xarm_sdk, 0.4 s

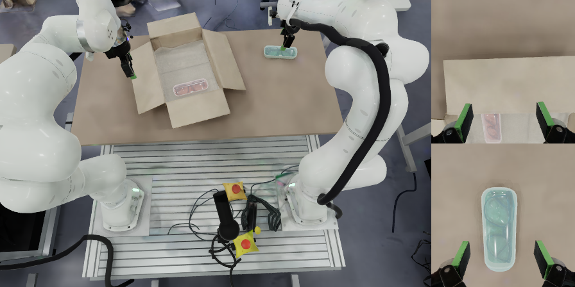R 650 -338 77, 2 15 -99, 99 -13 0, 86. L 447 311 177, 0 -1 -100, 97 25 0, 86. Camera -178 -18 964, 35 1 -94, -3 -100 -2
right.set_servo_cartesian([649.9, -338.3, 76.8, 179.9, -8.7, 82.6])
right.set_gripper_position(844)
left.set_servo_cartesian([447.0, 311.2, 176.9, -179.9, 0.4, 104.6])
left.set_gripper_position(845)

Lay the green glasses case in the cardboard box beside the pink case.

right.set_servo_cartesian([647.3, -340.4, 47.1, 179.8, -8.7, 83.1])
right.set_gripper_position(850)
